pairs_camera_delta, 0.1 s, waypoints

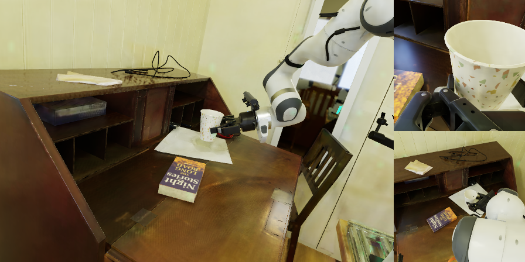R 54 -13 958, -99 17 4, -2 -34 94, 71. Camera 410, 19 -92 -34

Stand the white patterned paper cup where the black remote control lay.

position x=-1 y=-2 z=+3 rotation rx=+0.1 ry=+0.1 rz=+0.5 grip=-40
